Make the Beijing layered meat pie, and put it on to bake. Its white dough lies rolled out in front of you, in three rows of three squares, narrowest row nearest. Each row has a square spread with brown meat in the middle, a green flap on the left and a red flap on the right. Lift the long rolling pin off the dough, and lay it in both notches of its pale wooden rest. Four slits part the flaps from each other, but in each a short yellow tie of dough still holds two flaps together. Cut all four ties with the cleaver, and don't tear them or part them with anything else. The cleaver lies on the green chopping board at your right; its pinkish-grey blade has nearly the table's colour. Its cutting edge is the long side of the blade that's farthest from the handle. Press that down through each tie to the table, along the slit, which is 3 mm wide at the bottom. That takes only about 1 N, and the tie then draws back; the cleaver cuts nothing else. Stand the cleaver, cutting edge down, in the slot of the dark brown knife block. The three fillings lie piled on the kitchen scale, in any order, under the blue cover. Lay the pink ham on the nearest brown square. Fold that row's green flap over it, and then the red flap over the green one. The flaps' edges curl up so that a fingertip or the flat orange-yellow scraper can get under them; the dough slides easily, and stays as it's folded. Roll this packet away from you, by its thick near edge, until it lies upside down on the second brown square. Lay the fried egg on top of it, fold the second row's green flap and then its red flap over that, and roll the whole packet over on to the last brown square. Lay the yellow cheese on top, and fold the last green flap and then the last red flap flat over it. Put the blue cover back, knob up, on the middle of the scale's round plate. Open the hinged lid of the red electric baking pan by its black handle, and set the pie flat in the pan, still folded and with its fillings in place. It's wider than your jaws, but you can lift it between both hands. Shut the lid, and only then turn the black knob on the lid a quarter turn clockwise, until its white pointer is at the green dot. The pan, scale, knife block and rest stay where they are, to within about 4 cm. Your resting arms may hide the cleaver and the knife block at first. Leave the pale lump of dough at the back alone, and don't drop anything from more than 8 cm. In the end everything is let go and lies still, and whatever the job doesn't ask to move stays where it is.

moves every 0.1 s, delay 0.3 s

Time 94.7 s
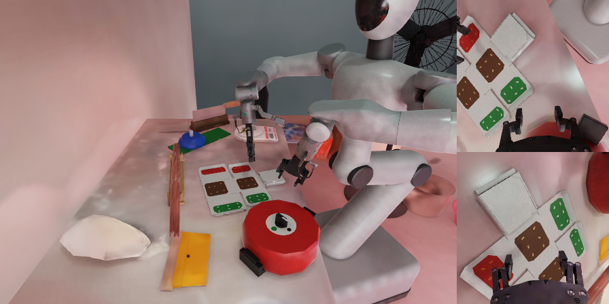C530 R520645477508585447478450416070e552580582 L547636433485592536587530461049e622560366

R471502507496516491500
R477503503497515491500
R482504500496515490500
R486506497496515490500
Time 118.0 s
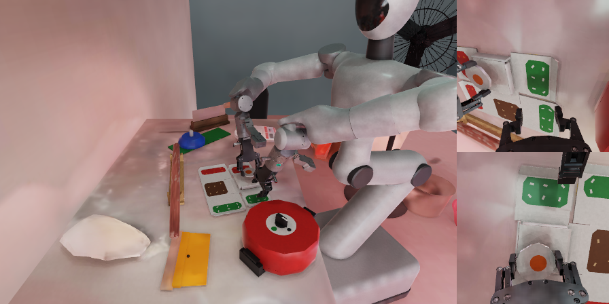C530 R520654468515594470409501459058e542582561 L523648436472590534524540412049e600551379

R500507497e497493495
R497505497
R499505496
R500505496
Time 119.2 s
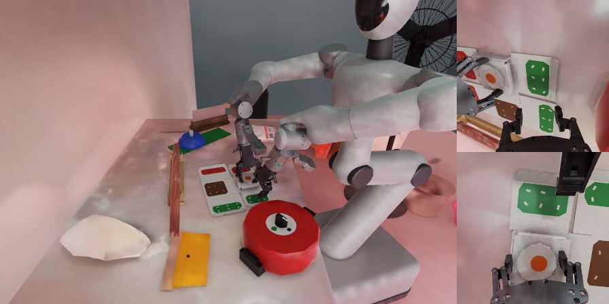C530 R520658465515594470409501458069e540580557 L523648436472590534524540412049e600551379

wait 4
R498485505500497502500
R496471510500495503500
R493477512499490507500
R493491513498486510500
R496497515498484510500
R495497514498484509500
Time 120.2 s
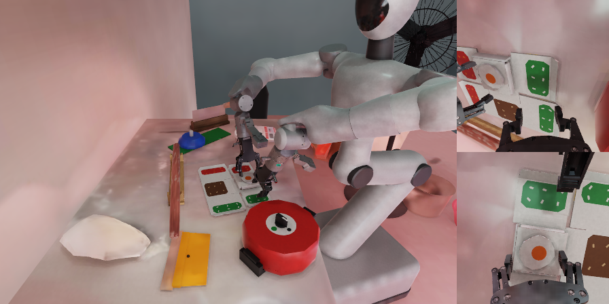C530 R519651468513595471412498453070e540576560 L523648436472590534524540412049e600551379

R495497514498484509500e504486514
R495497514499485510500e504486514
R494496515499485511500
R495497514498484510500
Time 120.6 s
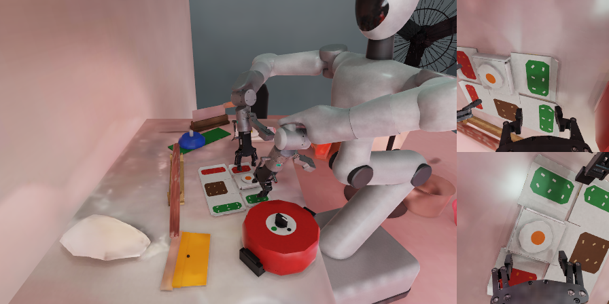C530 R517650473507595470426484435070e542573566 L523648436472590534524540412049e600551379

R495497515498484509500
R495497514499485509500
R495497514499485510500
R495497514498484510500
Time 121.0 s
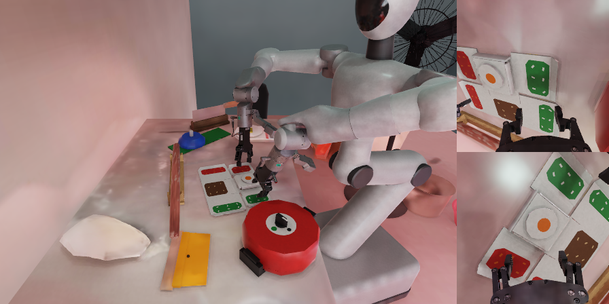C530 R514648479499595468446473420070e544569573 L523648436472590534524540412049e600551379

R495497514498484509500
R495497514498485509500
R495498516499485510478
R495498518499485509478
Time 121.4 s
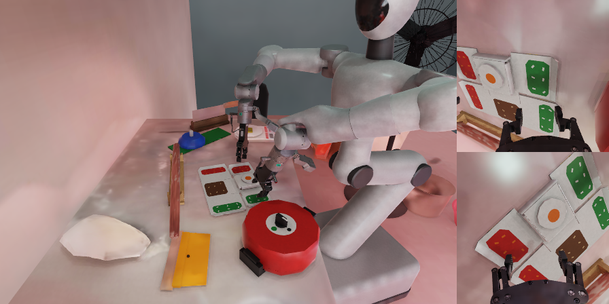C530 R512647484493593465471464411070e548567579 L523648436472590534524540412049e600551379

R494499518498486508486
R494499518499488508500
R496500515500490506500
R497500511499492504500
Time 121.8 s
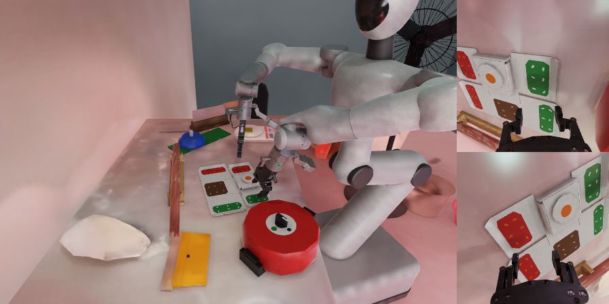C530 R509646491489591460497460409049e552566585 L523648436472590534524540412049e600551379

R496501510499495503500
R497501510500496503500
R499502508500496502500
R499502506500496502500
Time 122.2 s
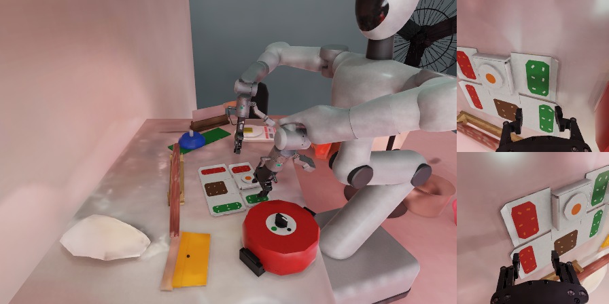C530 R507645496487589457513458410048e556565590 L523648436472590534524540412049e600551379

R498502507500496502500
R499501507500497501500
R499502506500498501500
R499502503
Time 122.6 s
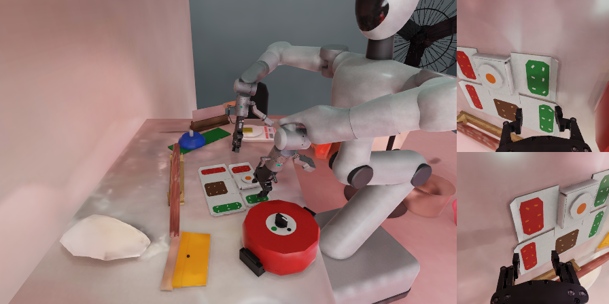C530 R506645498486588455520458411048e558565592 L523648436472590534524540412049e600551379

R501502502
R501501502
R501501501
hold
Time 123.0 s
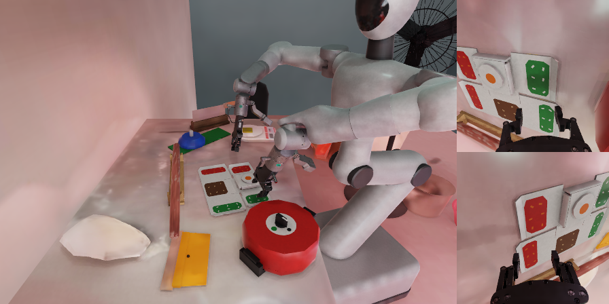C530 R505645500485588455523458412048e559565593 L523648436472590534524540412049e600551379

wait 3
R505510490 L502515500
R508519479 L503530499
R509517482 L505528499
R509517481 L503519500
R509520476 L500514502
R509516482 L500510501e499511499
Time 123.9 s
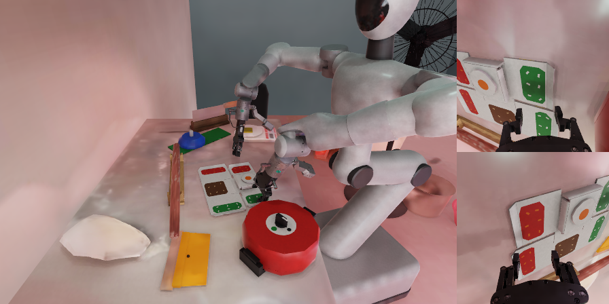C530 R507650495485588455523459412048e557567590 L524654436472590534524540412049e599554379

R504513494 L500507502e500510499
R499513500 L499506502
R500511500 L499505502
R500508500 L498504504
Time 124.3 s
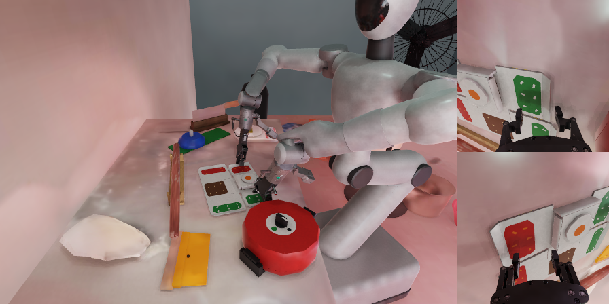C530 R510656488486588455523459412048e553570586 L524660437473590534524540412049e597557379

R500506500 L498502506
R500506500 L498502506
R501506501 L499501505
R501506502 L500500505
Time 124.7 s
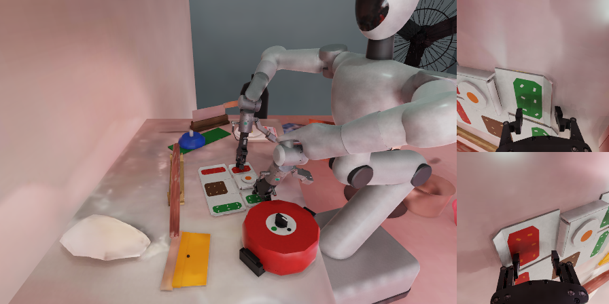C530 R510659488486588455523458412048e552571585 L523661438472590534524540412049e597559380

R502505502 L500498505
R502505503 L500496505
R502505503 L500491506
R502505503 L500487507
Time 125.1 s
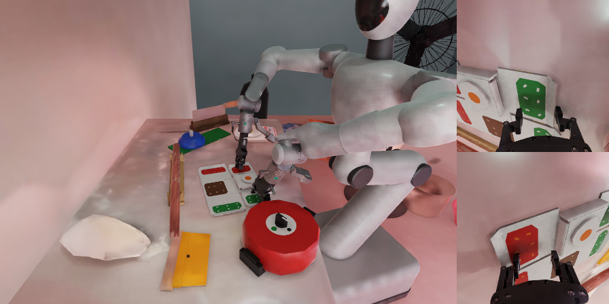C530 R510659488485588454523458412048e552571585 L523661439472590533524540412049e596559380

R502505503 L499484509
R502505503 L498482510
R502505502 L497482513
R502505502 L497482514
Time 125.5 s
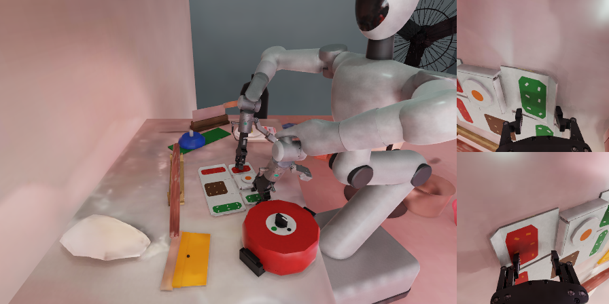C530 R510659488485588454523458412048e552571585 L523659439473591532525539411049e596558380

R502505503 L500491504
R502505503 L501499494
R502505502 L500509496
R502505502 L498515504e496514502
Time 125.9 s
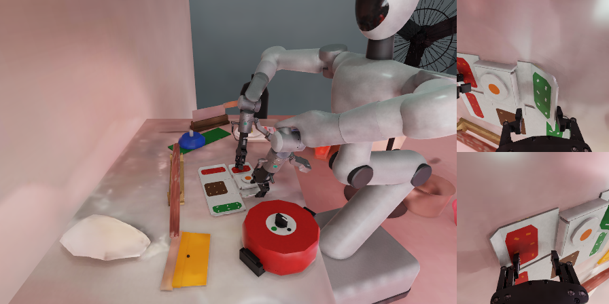C530 R510659488485588454523458412048e552571585 L522653443473590534524540412049e596556381

R502494503 L499504511e496509502
R503483503 L498488513
R495475511e509496512 L495481515
R489474520e513496516 L494482516
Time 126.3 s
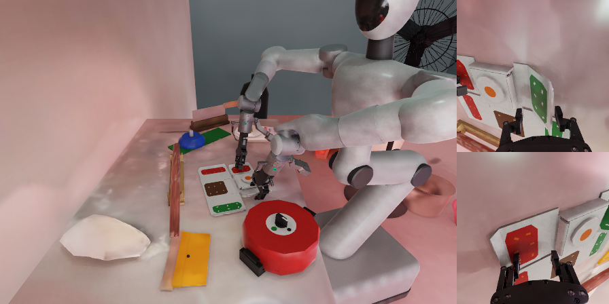C530 R510659488486588455523458412048e553571585 L522656443473590533524540412049e595557381

R491485516 L496489511
R492485516 L496494512
R490479522 L495496515
R490483516 L496497512
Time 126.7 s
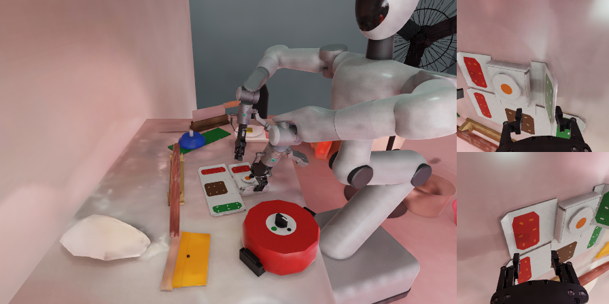C530 R509651493486588455523459412048e556569589 L521651449473590534524540412049e594556383

R494493505 L496498510
L496498511
L495496518
L494494522
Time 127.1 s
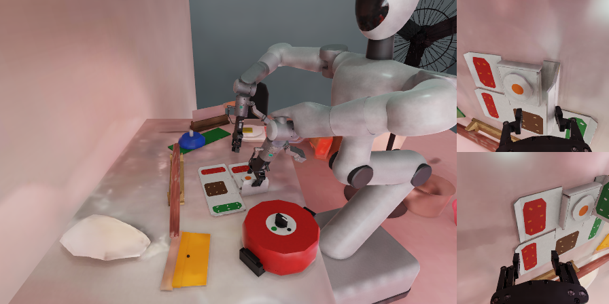C530 R506646499486588455523459412048e559567593 L520649454473590534524540412049e591556385

L494497525e488508512
L494500525e488510513
L495506524
L495509522
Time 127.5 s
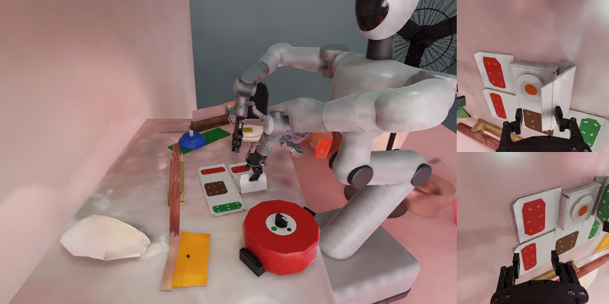C530 R506646499486588455523459412048e559567593 L518648461472590533524540412049e587556389

L496512517
L497512514
L498511508
L499510504
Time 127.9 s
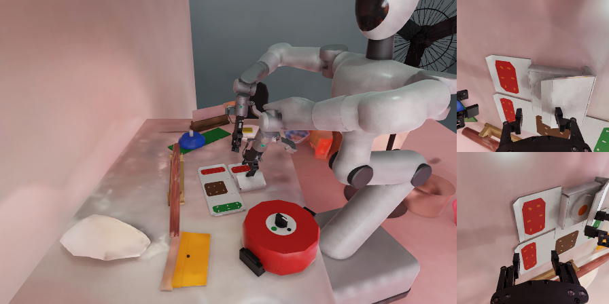C530 R506646499486588455523459412048e559567593 L515650470472590534524540412049e583559394

L500507500
L501505499
L502500498
L503495497
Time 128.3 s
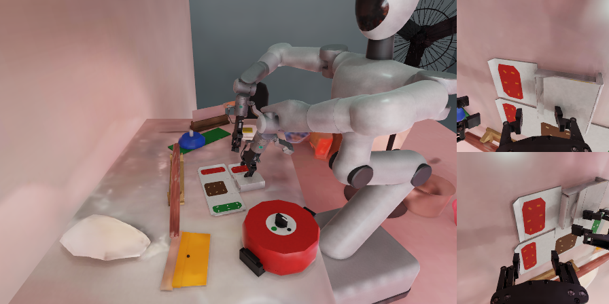C530 R506646499486588455523459412048e559567593 L514653473472590534524541412049e581562397

L502492497
L499491498
L499492498
L500492498
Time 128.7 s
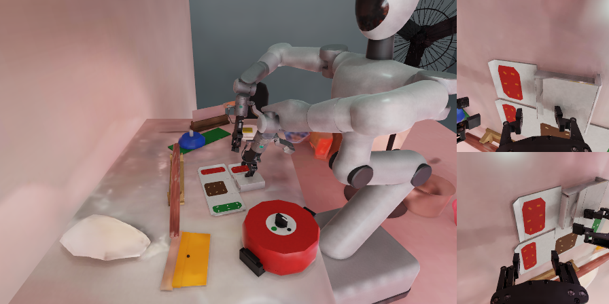C530 R506646499486588455523459412048e559567593 L515653473473590534524540412049e581561397

L499492498
L499492498e502501496
L499494498e502502497
L500498500
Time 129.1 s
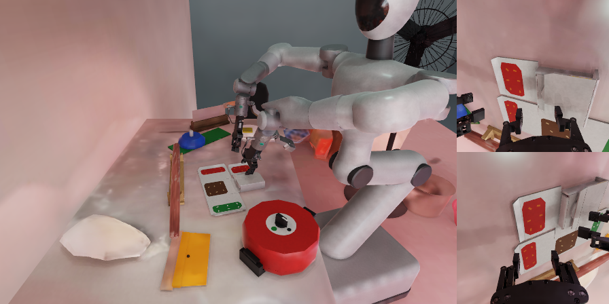C530 R506646499486588455523459412048e559567593 L515650472473590534524540412049e582560396

hold
hold
hold
R502515499500499500500 L503502491
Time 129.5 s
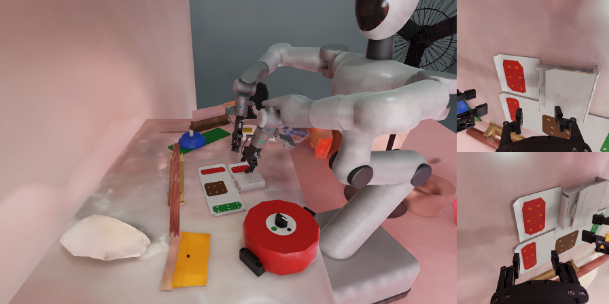C530 R506646499486588455523459412048e559567592 L515648472472590534524540412049e582560395

R505529497 L504505483
R508532498 L503506483
R506524497 L502509492
R504519496 L501512498
R504514495 L500511499
R504511495 L500508500
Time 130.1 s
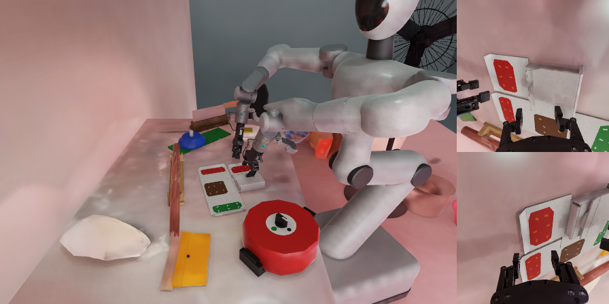C530 R506654498486588455524459412048e558569591 L516650467472590534524540412049e584560392

R503508494 L500505500
R503506494 L500503500
R503504494 L500503500
R503504494 L500503500
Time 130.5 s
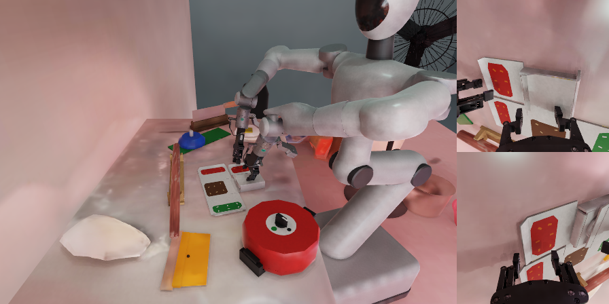C530 R507659497486588455524459412048e556571590 L516653467472590534524540412049e584562392

R504502495 L500503500
R504501495 L501503499
R504498495 L501503499
R504495495 L501503499
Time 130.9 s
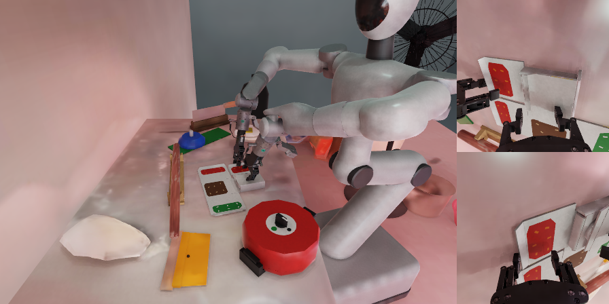C530 R507660495486588455524459412048e555572588 L516653467472590534524541412049e584562392

R504491494 L501503499
R504488493 L501503499
R504485491 L501503499
R505483489 L501503499
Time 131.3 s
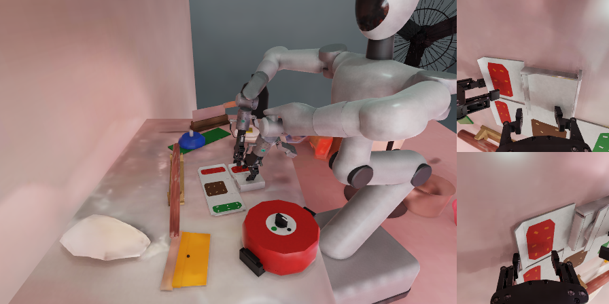C530 R508659495485589456523460411048e555571588 L516653467472590534524541412049e584562393

R505482487 L501503499
R506483486e499502498 L501503500
R503492495e501504501 L501503500
R501502505 L501503499
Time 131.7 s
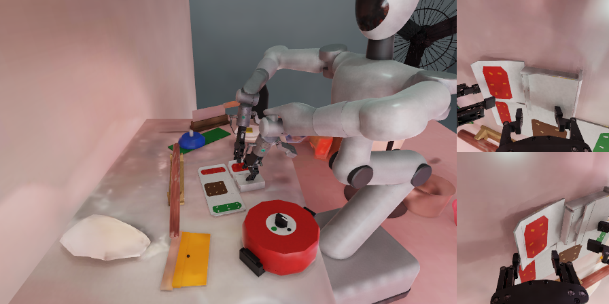C530 R508654493485589456523460411049e555570588 L516653467472590534524541412049e584562393

R502512502 L502493498
R503518495 L502483496
R506508490 L504476485
R505495491 L507475475
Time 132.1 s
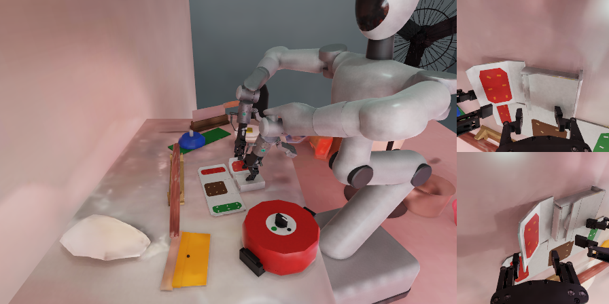C530 R508651492486588455524459412049e555571588 L516653467472590534524540412049e584562392

R503487490 L508477470e522493476
R503487489 L512481471e525497476
R504488487 L516485471
R504489485 L518487471
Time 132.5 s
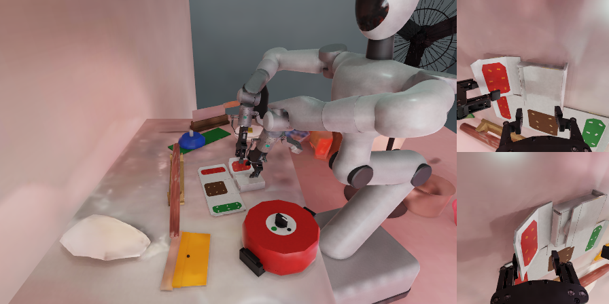C530 R510653489486588455523459412049e554572587 L519645460473590534524540412049e589558387

R503493490 L510492481
R503496489 L510493481499498500522
R504498486 L516490475500498499522
R505498485 L514489475501498499515
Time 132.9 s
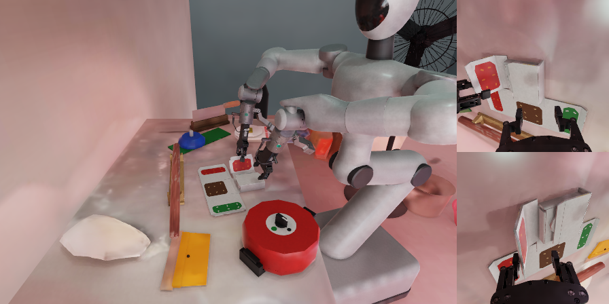C530 R511648485486588455523459412049e553571585 L525639450473590534524541412049e600556378

R505498486 L509493481502493497500e518503490
R506498484 L507496485502488494500e512505493
R507495479 L504499488504485492500
R508493475e491508484 L502499490504485492500
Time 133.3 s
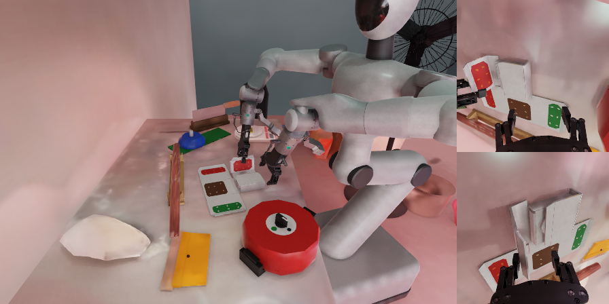C530 R512647481486588455523459412049e551571582 L531636441473590533528541413070e607555373

R508496473e490510482 L501500489504484491500
R510502473 L501500490504484491500
R510508475 L500500489503484492500
R509511477 L501500489504484492500
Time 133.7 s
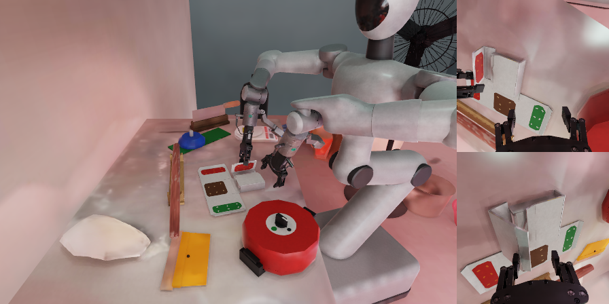C530 R514645472485588455524459412049e547573577 L533636437478592533550540423070e610556371

R508514482 L501499489504484491500
R507515485 L501500489504484491500
R505513491 L501500490504485492500
R504511497 L502500489504485491500
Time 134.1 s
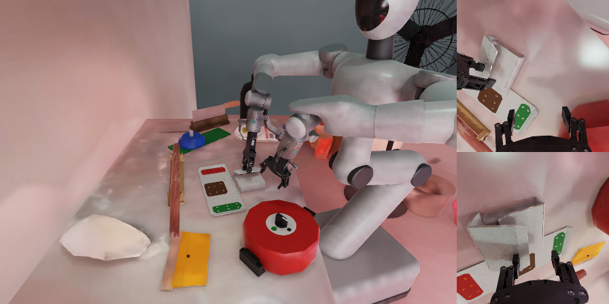C530 R516647463486588455524458412049e544576570 L534636433482592534571536440070e611556371

R502507500 L500500493502491495500
R502505500 L499500497500497499500
R502498500
R502494501
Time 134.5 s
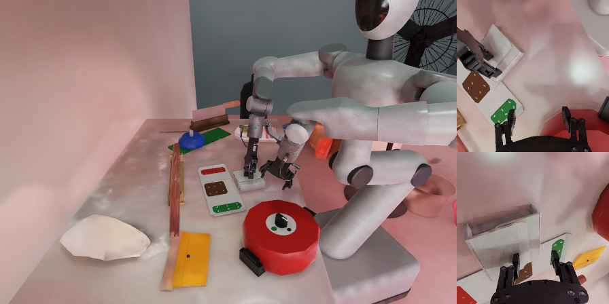C530 R518651460486588454524458412049e543578567 L535636430486592536586529458070e612557370

R501491501
R500492501
R501493501
R501493501
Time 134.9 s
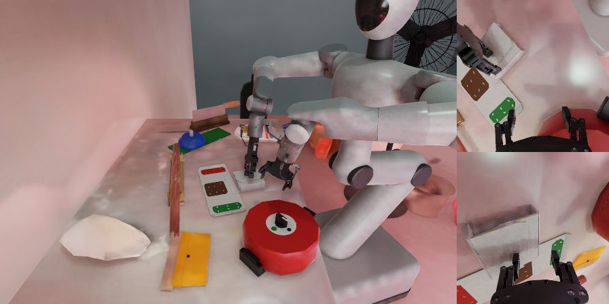C530 R518650460486588455523459412048e543577567 L535636429486592536587529459070e612557370

R501493500
R501494500
R501496500
R501498500
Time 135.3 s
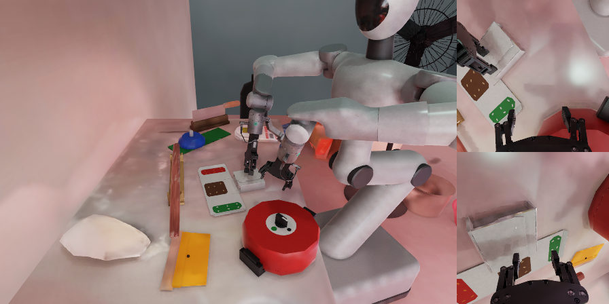C530 R518647460486588455523459412048e543576568 L535636429486592536587529459070e612557370

hold
Re501505500
Re501505500
R502502500
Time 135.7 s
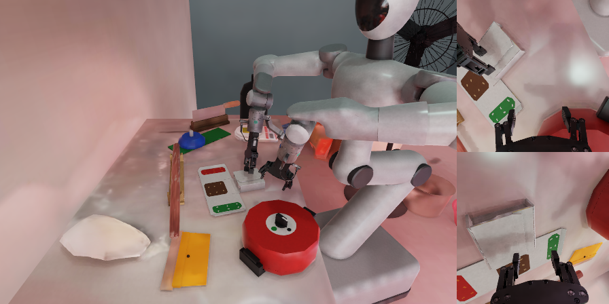C530 R518646460486588455523459412048e543575568 L535636429486592536587529459070e612557370

R501502501
hold
hold
hold
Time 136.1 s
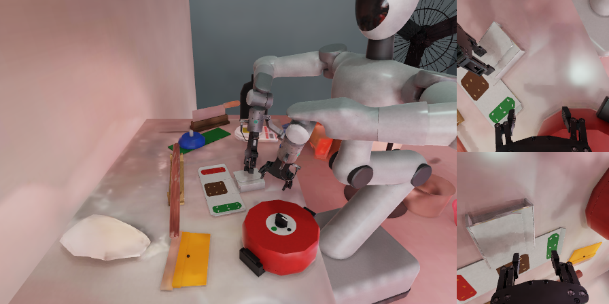C530 R518645460486588455524459412048e543576568 L535636429486592536587529459070e612557370

hold
R493493510499504496522
R485486521497508493522
R480485523497510494514
R480489520496511493500
R480492519495513491500
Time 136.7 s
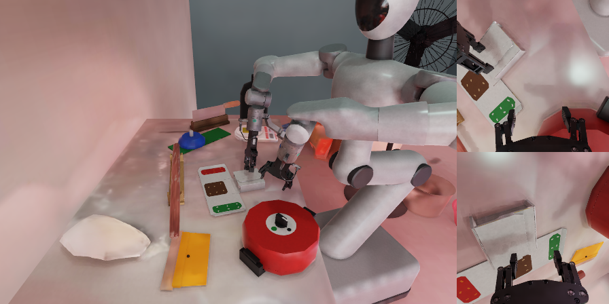C530 R517644463489588454519457412061e544576570 L535636429486592536587529459070e612557370

R478496518495515490500
R480499516495515489500
R480500515495515489500
R480500515495515490500
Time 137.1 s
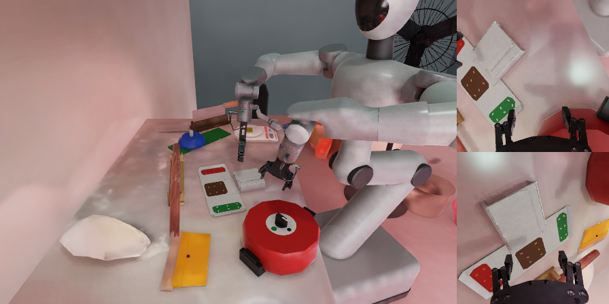C530 R509640471491586450498450413069e547574577 L535636429486592536587529459070e612557370

R481500515495515490500
R481500515496514489500 Le499494501
R482501513496514489500e503509502 Le499493501
R483503510495515490500e504510502
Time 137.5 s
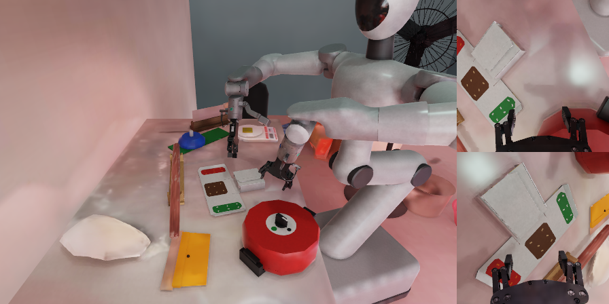C530 R502639477494584445472446421069e549575579 L535636429486592536587529459070e612556370

R488506506495515489500
R489507505495515489500
R491508502495514489500
R493509500495514489500
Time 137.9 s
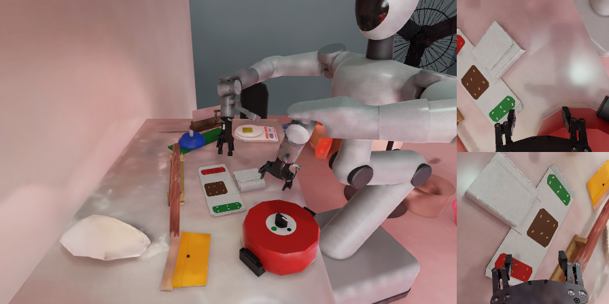C530 R495640481495580441448447433069e551578581 L535635429486592536587529460070e612555370

R494510497495514489500
R495511497495514489500
R495510497496513489500 L497502514500493503500
R495510497496513490500 L494505529501487505500
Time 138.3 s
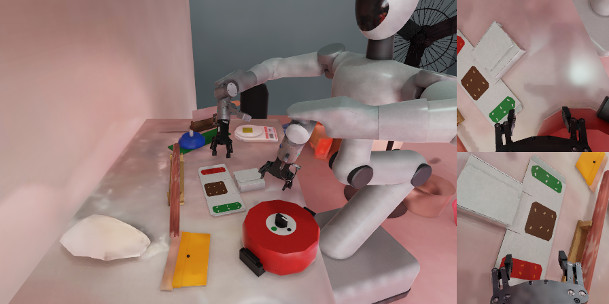C530 R492643482495576436428453450069e551580580 L535636429486592536587529460070e612555371

R496506497497509494500 L499504525501491503500
R498507498497508493500 L500505526501491503500
R496507497496511491500 L496505531501486505500
R497508498497509493500 L500505527501491503500
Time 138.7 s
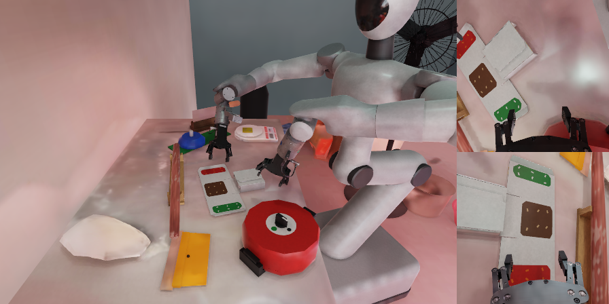C530 R489646481493573432414461467069e552583580 L533636436478591534589533470070e611555371

R497507498497508493500e503511498 L500505527501491502500
R496508497496511491500 L495506531502487504500
R498507497497509493500 L499506527502492503500e487518506
R498508498497509493500 L500506526501491503500e485523508
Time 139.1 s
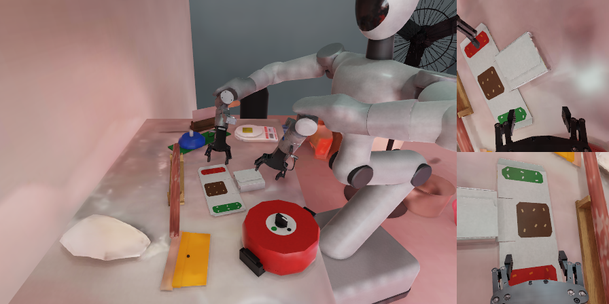C530 R488649480492570430407469480069e552586579 L531638446467589531591539485070e608558372

R496507497496511491500 L496507531501486504500
R497507498497508493500 L501506528502492502500
R497506498497508494500 L501509523502494502500
R497507498497509493500 L497510519501492503500
